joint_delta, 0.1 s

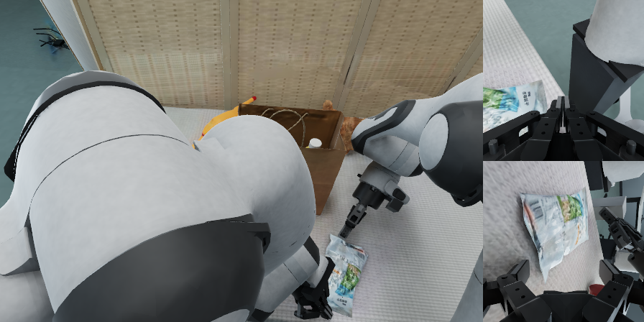R joints -2 34 -8 -117 23 96 55, 376 -231 48, -68 46 -57, -46 34 82, 85. L joints -49 16 -5 -147 -96 141 111, 181 -167 40, -35 -61 -71, -87 50 -1, 2. Camera 7 40 789, 63 3 -78, 9 -100 3

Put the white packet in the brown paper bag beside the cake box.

R499500502498501502493501 L501530501520492500512499
